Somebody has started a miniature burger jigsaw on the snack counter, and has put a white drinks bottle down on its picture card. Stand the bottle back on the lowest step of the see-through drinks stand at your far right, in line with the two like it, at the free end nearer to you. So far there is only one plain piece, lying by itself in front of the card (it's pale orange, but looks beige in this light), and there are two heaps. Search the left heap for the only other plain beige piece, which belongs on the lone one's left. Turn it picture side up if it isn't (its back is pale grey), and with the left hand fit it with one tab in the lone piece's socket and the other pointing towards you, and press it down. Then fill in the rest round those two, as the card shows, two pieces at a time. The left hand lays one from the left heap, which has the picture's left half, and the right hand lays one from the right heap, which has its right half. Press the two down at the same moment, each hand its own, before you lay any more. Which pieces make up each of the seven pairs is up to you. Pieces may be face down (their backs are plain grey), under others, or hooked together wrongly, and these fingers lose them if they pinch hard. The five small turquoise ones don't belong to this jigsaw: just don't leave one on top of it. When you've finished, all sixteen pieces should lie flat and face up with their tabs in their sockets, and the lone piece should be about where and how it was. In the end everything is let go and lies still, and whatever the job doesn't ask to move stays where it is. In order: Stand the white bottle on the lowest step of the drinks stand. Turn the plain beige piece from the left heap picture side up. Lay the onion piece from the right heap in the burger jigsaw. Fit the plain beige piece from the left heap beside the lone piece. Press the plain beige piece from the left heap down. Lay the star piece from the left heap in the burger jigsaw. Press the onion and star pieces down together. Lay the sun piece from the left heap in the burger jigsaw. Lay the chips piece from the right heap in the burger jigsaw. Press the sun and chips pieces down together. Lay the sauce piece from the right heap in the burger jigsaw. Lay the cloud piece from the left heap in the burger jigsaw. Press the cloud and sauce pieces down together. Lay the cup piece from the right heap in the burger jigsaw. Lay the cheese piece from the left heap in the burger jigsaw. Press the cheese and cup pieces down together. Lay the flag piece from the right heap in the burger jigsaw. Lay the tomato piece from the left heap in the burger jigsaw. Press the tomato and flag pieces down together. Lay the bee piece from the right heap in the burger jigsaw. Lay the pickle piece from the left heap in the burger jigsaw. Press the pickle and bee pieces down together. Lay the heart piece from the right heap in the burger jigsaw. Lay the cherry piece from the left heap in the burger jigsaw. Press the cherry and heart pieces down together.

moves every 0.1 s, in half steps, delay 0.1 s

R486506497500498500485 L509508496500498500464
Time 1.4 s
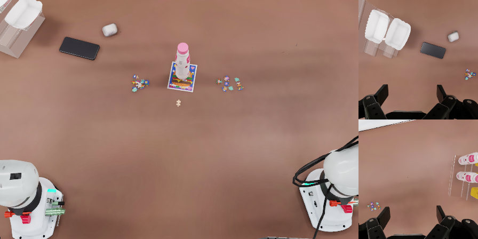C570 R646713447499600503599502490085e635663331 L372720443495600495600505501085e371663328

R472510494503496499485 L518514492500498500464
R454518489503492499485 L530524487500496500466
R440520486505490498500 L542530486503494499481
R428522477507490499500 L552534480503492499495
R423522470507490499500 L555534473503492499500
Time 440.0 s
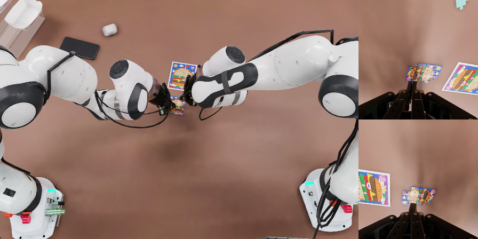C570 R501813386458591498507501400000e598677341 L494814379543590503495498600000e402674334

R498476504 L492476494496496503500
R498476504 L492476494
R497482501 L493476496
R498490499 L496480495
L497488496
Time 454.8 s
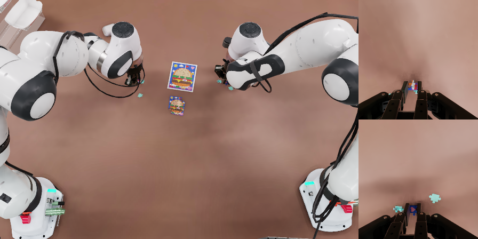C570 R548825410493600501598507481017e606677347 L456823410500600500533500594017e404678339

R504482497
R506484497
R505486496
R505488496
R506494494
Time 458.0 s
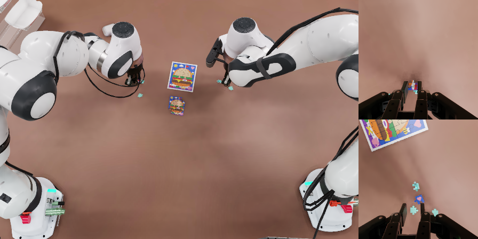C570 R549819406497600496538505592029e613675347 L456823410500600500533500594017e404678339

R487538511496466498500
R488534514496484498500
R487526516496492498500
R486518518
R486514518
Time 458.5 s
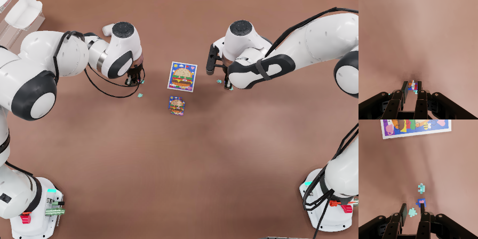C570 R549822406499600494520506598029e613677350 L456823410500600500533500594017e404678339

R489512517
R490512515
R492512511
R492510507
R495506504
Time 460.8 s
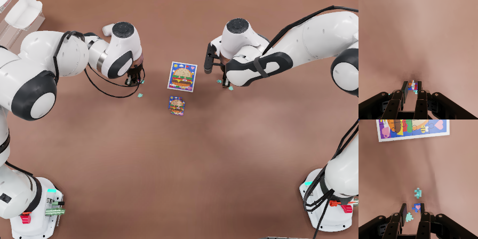C570 R547823408499600494518506598029e612679353 L456823410500600500534500594017e404678339

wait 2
R499502506502490501500
R498502512502480501500
R499502511499482502500
R497502510499486502500
R495502509499490502500
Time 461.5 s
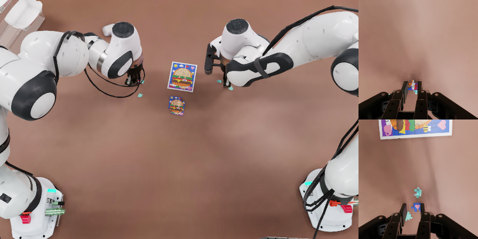C570 R548823408500600494514506599029e612679353 L456823410500600500534500594017e404678339

R495502509499492502500
R494502506499492502500
R494502506499492502500
R494502506499494502500
R494504506
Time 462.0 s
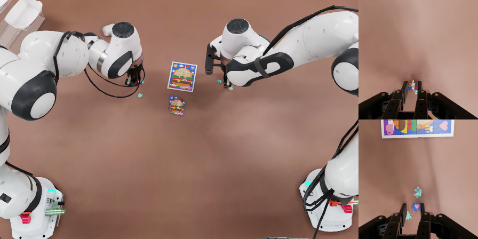C570 R548823408500600494511506599029e612679353 L456823410500600500534500594017e404678339

R494504506
R495504504
R496506503
R497506501
R497508501
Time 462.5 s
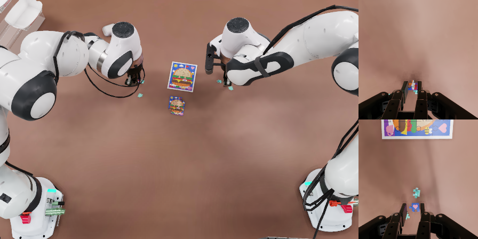C570 R547823409500600495510505599029e613679353 L456823410500600500534500594017e404678339

R497506501
R498504499
hold
hold
hold
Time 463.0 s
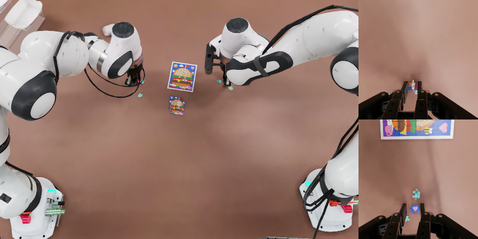C570 R547824409499600494510506599029e612680354 L456823410500600500534500594017e404678339

hold
R500500500
R500502500
R500504500
R500506500
R500508500
R500510500
R500512500
R501512503
R501510503
R500508504
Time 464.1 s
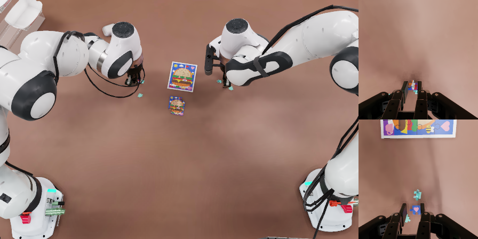C570 R547825409500600493510507599029e612681354 L456823410500600500534500594017e404678339

R500506504
R499504506
R499504506
R499504506
R500504504
R500504504
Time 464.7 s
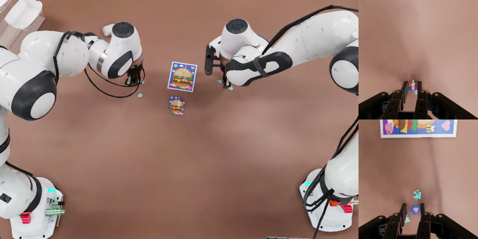C570 R547825409500600493509507599029e612681355 L456823410500600500533500594017e404678339

R499504502
hold
hold
R499504497
R499502497
R499502497
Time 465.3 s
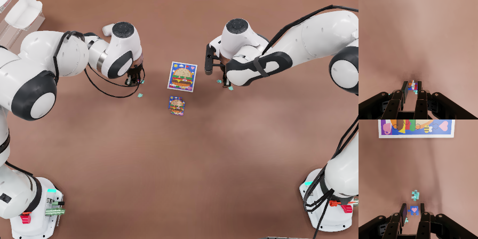C570 R547825410499600494509506599029e612681355 L456823410500600500533500594017e404678339

R499502497
R499502497
R499502497
R499502497500500500490
R499502497500500500490
R500502496500500500491
R501502494
R501502494
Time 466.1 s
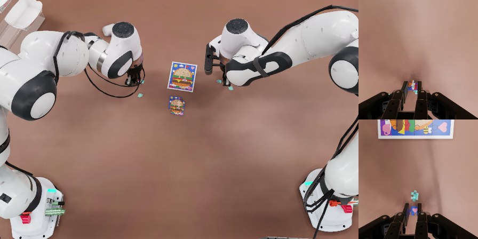C570 R547825410499600494509506599019e612681355 L456823410500600500533500594017e404678339

R501502494
R501502494
R501502494
R501496494
R501492494
R501486494
R501480494
R501480494
R501480494
R501480494
R503480495
R505480496
R508482498
R507482499
R507486499
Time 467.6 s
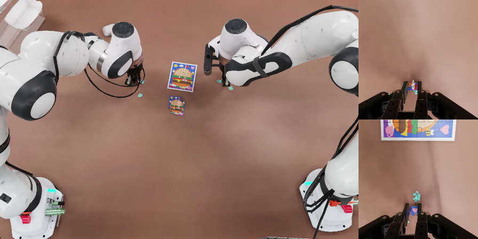C570 R546824409500600494509506599019e612681354 L456823410500600500533500594017e404678339

R505492498
R502498496
R500502496
R497504496
R496502498
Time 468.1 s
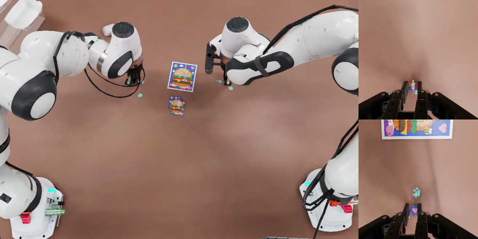C570 R547823409500600494510506599019e613679353 L456823410500600500533500594017e404678339

R496502503
R496502503
R498502504
R498502504
R498502504
R498502504
R495496502500508500500 L504496497500504500500
R492490498500516500500 L506492492500510500500
R489488494500538500500 L509492491500524500500
R484486492501560498500 L507490490500536500500
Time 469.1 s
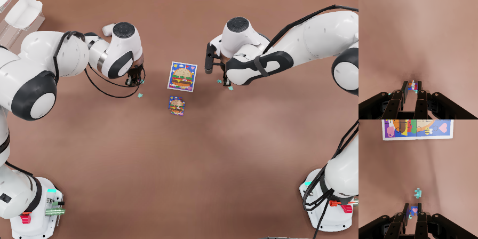C570 R547822408499600493514507599019e612679353 L457823410500600500535500594017e404678339

R479486484501580498500 L507490490498548499500
R474486477504590497500 L506490489498556499500
R470490471504598497500 L507490488498564499500
R467492464505604496500 L509490487500568500500
R467494460505606496500 L514490482500572500500
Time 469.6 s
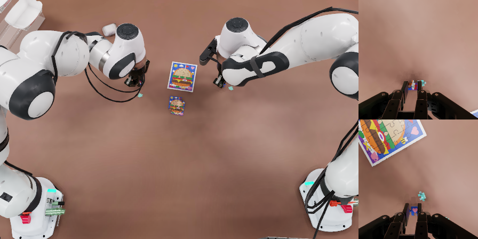C570 R542821405495600493561508579019e610678350 L459823408500600500561500579017e403678340

R467494460504606497500 L516488479498576499500
R471496462504604497500 L520488475498580499500
R473496465504602497500 L521488473498582499500
R481498472504596497500 L522490471498584499500
R484500475504592497500 L526490469498586499500
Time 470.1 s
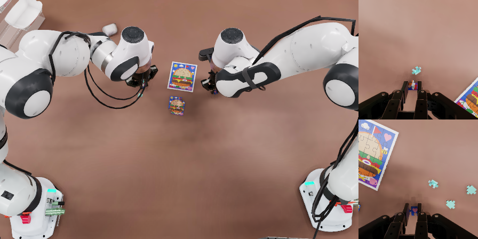C570 R534821397493600497597507525019e604676344 L463822404499600500590501543017e402678340

R488504480504570497500 L528490465499588497500
R491506484503552499500 L531492464499590497500
R496504491503532499500 L531494462500592500500
R499502497503518499500 L531496460500592500500
R504500502503510499500 L533500456498592499500
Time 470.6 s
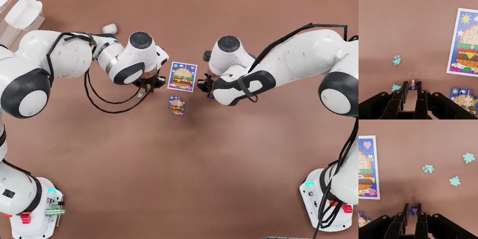C570 R531822394494600499599506489019e601676341 L470821399499600500599501490017e401678340

R504500502503508499500 L534502457498592499500
R502500501503506499500 L533504456498592499500
R501500498503506499500 L534508457498590499500
L534510457496590500500
L533514459496590500500
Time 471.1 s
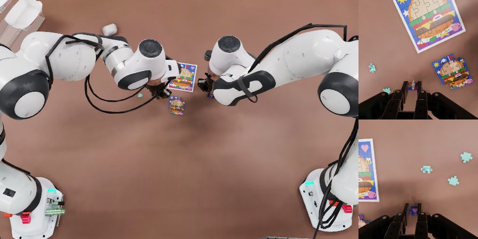C570 R531822394494600500599506485019e601676341 L477819392499600501579502439017e401678340

L532516461496588500500
R502496501 L534516466496586498500
R504496502 L533518468495582497500
L532518470494582499500
L530518473494578499500
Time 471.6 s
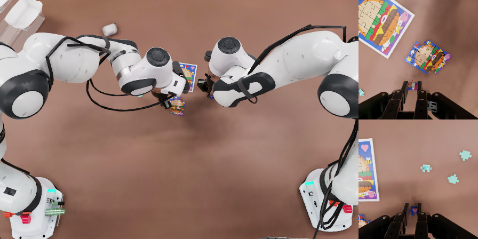C570 R531822394494600501599506484019e600675340 L482820385499600502537502407017e401679341

L529518475496576500500
L527518478495570497500
L525518479494568499500
L522518480494562499500
L521518482494558499500
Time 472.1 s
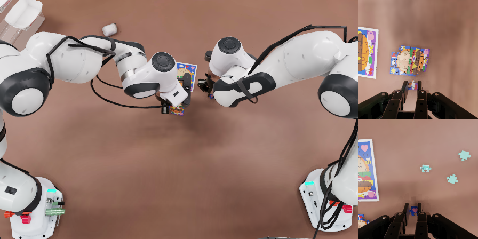C570 R531822394494600501599506484019e600675340 L486820382499600502495502400017e402680343

L525522479495540497500
L527528476495526497500
L521526477495516497500
L518524483495512497500
L516518486495510497500
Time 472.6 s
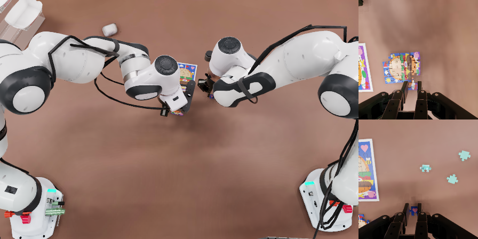C570 R531822394494600501599506484019e600675340 L488822380499600502478501403017e402682344

L516516488496508498500
L516514488496508498500
L514514487496508498500
L513514489496508498500
L511510492496504498500
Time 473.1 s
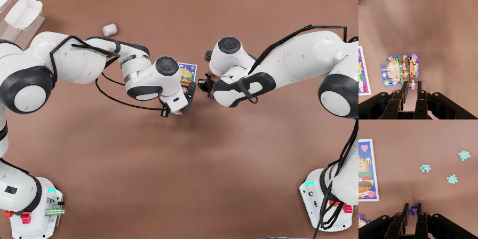C570 R531822394494600501599506484019e600675340 L489823379499600501475501403017e402683345

L509506496
L504502500
hold
hold
hold
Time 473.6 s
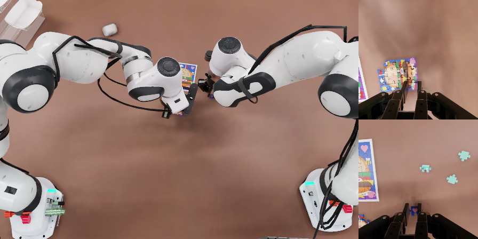C570 R532822394494600501599506484019e600675340 L490824379499600500474500404017e403684346

hold
L496498498
L496498498
L496498498
L496498498
L496498498
L496498498
L496498498
L496498498
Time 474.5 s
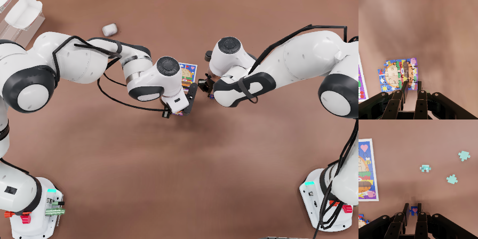C570 R532822394494600501599506485019e601675340 L490824379500600499474499403017e403684346

hold
L496502498
L496504500
L496506500
L496504500
L496504498
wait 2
L498502499500500500507
L498500499500500500507
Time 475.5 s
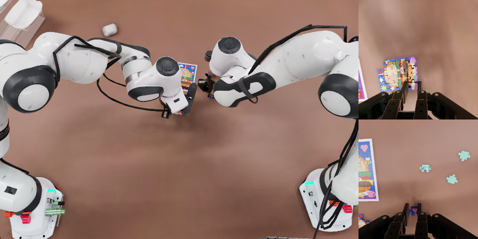C570 R532822394494600501599506485019e601675340 L490825379500600499474499403017e403684346

L500500500500500500506
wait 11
L500490500
L500480500
L499482502
L498486499
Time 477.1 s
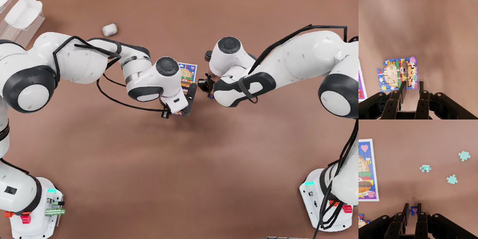C570 R532822394494600501599506485019e601675340 L490825379500600500474500403024e403684346

L496484498500490500476
L496480495500480500476
L493478496499458502478
L491478495501440503493
L488478496501426503500
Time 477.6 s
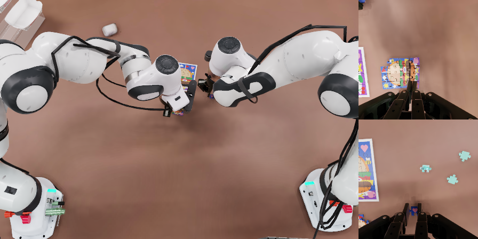C570 R531822394494600501599506485019e600675340 L490823379501600499484499401000e403683345

L487480495503418504500
L484482496503412504500
L484482496503406504500
L484484496501400503500
L484484496502396501500
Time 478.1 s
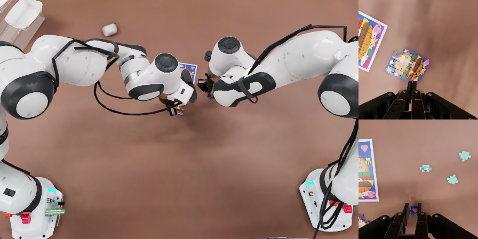C570 R531822394494600501599506485019e600675340 L489821379500600499536499407000e404680341

L481486497502392501500
L481488497504390502500
L480488496503388504500
L480490494501386503500
L481490492501384503500
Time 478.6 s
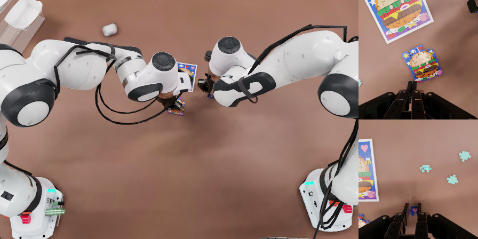C570 R531822394494600501599506485019e600675340 L487819379500600499587500450000e406678336

L479492493501384503500
R476498498 L479494493497384501500
R454498498 L479494493495386502500
R419498495 L479496493486388497500
R393500493 L480498494478390495500
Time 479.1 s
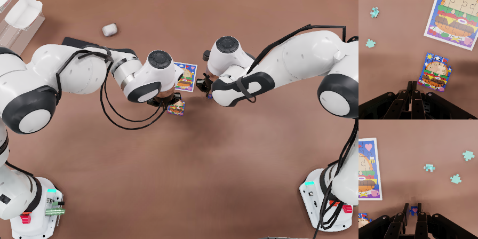C570 R529821394494600501599506486019e599676340 L485819379501600497598500520000e407676333

R376506490 L480500494476394489500
R369512491 L480500496475396487500
R389520495 L480502496477398483500
R411524500 L480500491479402480500
R449522507 L484498487482406479500
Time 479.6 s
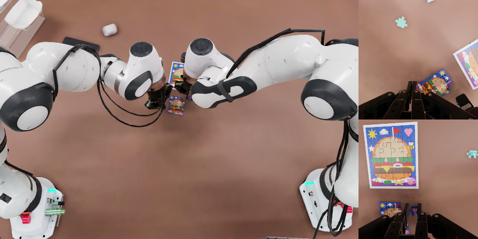C570 R508821391493600500599507487019e591682342 L483819380516598487565499576000e405675333

R476516510501506498500 L486496484485410478500
R493508510504506497500 L487496482488416480500
R500502509504504497500 L489496483490422481500
R500498504 L489496483492432482500
L492498485492440485500
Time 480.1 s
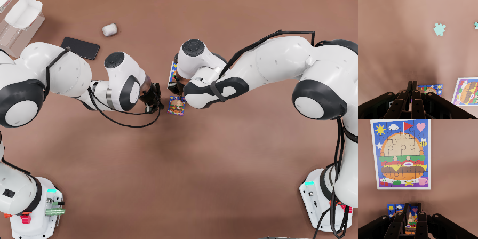C570 R503824392493600500599507486019e588686343 L482820380537593496515499599000e400674335

L495506488494462490500
L500516491495480493500
L506518494494492494500
L511518497496496495500
L514514496496498495500
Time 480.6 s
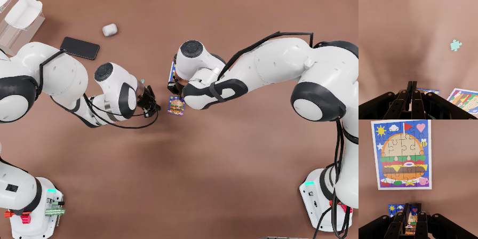C570 R503823392494600501599506485019e587686343 L479820379541591503495499600000e397674337

L516508495496500495500
L519506494496500495500
L518504496496500495500
L517504498
L513504500
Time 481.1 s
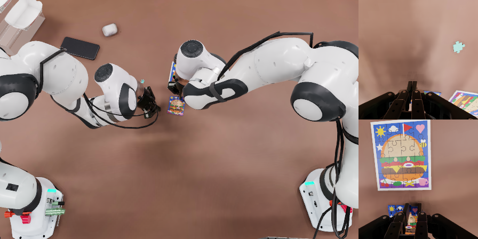C570 R503824392494600501599506485019e587686342 L479821378541591502494500600000e397674338

L510504503
L505502503
hold
hold
hold
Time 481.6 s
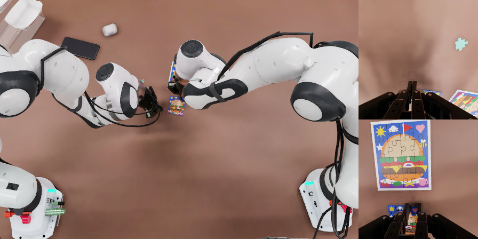C570 R503824392494600501599506485019e587686343 L481822378542591501494501600000e397676340

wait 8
R501502498
R501506498
R500508500500502500500
R500510500
R500510500
R500510500
R500510500
R500510500
R500510500
R500510500
R500508500
R497506501
R496504503
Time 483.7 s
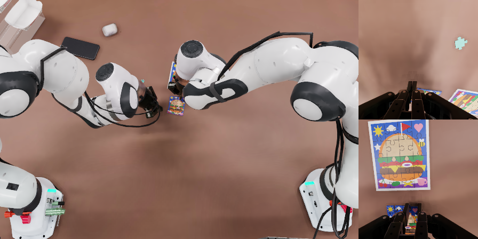C570 R503824392495600501599505484019e587686343 L481821378542591501494501600000e397676340

R496500503
R495500504
R495498504
R496500503
hold
hold
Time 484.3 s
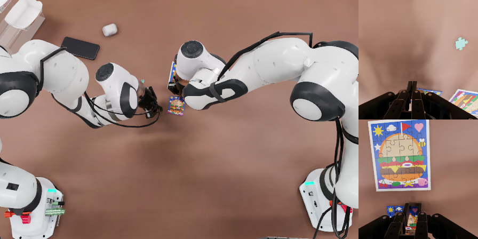C570 R503824392494600501599506484019e587686343 L481821378542591501494501600000e396675340

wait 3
R499500502500500500507
R499500502500500500507
R500500500500500500507
R498500499
R498500499
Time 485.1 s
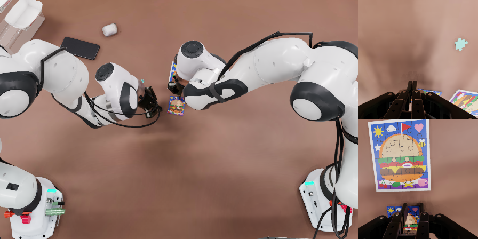C570 R503824392494600501598506484026e587686343 L480822378542591501494501600000e397675340

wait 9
R499488502 L523496503
R499478502 L544494507
R500480500 L563498509
R503482499 L574504510
R505478496498520499474 L553508508
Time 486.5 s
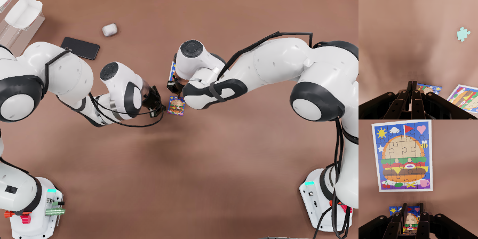C570 R502824393494600502598507484026e586686343 L486820379543591501493502600000e400676338

R506472494497540501474 L529514509
R506466492499562502475 L509520509
R507462490498578504491 L499522511
R508464486500592504500 L498522508
R511468479499600506500 L501522507
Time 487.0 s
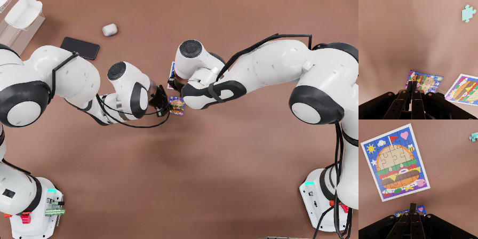C570 R501822394494600505588507454000e586685340 L491819379543590502492501600000e404676336

R513476475490600515500 L502520505
R516482474481598526500 L503518504
R519486481477590540500 L504512505
R525488486476584549500 L504506505
R528488486479576552500 L503500504
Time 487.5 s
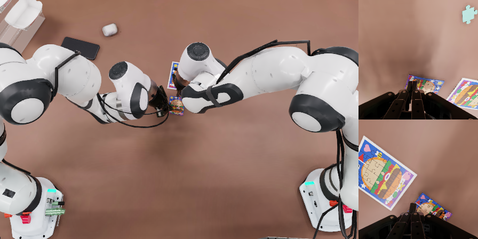C570 R498820393483598505543512411000e585683337 L491822379542591501494502600000e404678338

R529488484483570552500 L502496501
R528492481489548537500 L500494500
R527498483494530524500 L501494498
R521502486496514512500 L499496497
R513502489499506506500 L498496499
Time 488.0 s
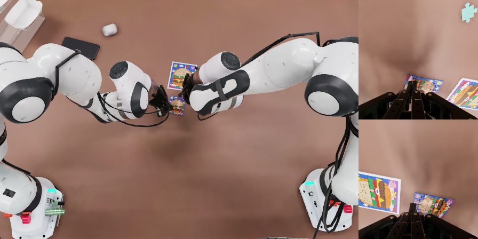C570 R500820393459591508504510401000e593682344 L491822380542591501494502600000e404678339

R509502491 L498496499
R509498491 L496498500
R509498491 L496498500
R511496492 L496498498
R511498492 L495500497
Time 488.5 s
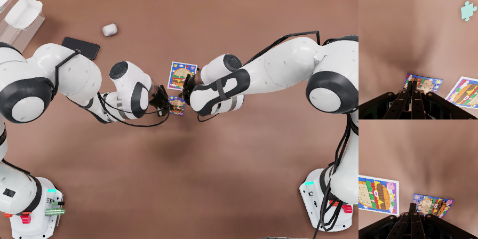C570 R500821392458590509501510401000e594683346 L491822380542591501494502600000e404678339

R510498494 L495500497
R509498496 L495500497
R505496498 L496498498
R503494499
R501494498
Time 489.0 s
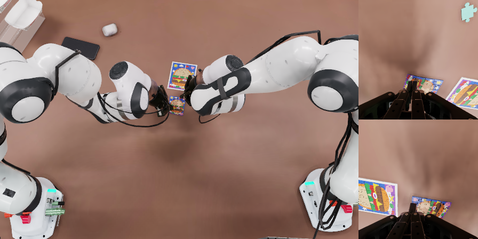C570 R502821392458590508502510401000e595683346 L491822380542591501494502600000e404678339

R501494498
R501494498
R500494500
R501496498
hold
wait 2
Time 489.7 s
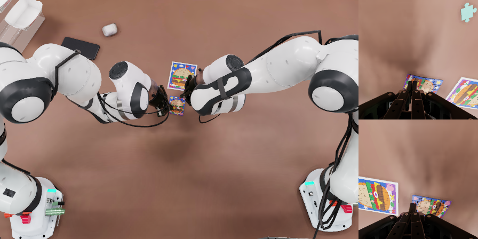C570 R502820392457590509502510401000e595682346 L491822380542591501494501600000e404678338

hold
R500504500 L499504497
R500508500 L499508497
R501510498 L500510496
R501514498 L500512496
R498516499 L502514496
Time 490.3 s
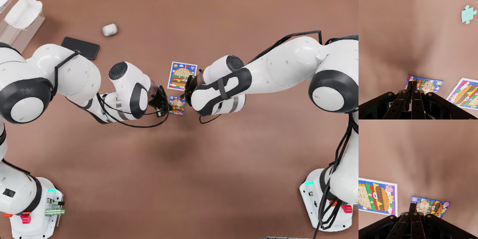C570 R502821391458590508502510401000e595682346 L490822379542591501494501600000e404678338

R497518501 L503516499
R497520501 L503520499
R496522503 L504522500
R497524501 L504524497
R498528499499500502500 L504528497
